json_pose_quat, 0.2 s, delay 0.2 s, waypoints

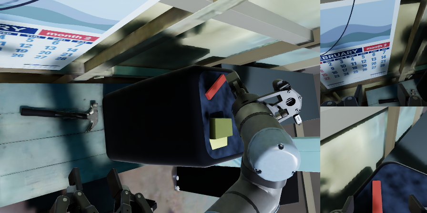R 526 -395 667, 49 -65 -58, -80 -60 0, 78. L 375 52 708, 73 -13 -67, -18 -98 -1, 54. Camera 429 209 1044, 10 -64 -76, -7 -76 64
{"right": {"position": [0.526, -0.395, 0.667], "rotation": [0.206, 0.794, -0.397, 0.412], "gripper": 0.078}, "left": {"position": [0.375, 0.052, 0.708], "rotation": [0.034, 0.910, -0.083, 0.406], "gripper": 0.054}}

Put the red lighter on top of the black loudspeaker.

{"right": {"position": [0.525, -0.393, 0.670], "rotation": [0.206, 0.795, -0.396, 0.412]}, "left": {"position": [0.374, 0.052, 0.707], "rotation": [0.035, 0.911, -0.082, 0.402], "gripper": 0.055}}
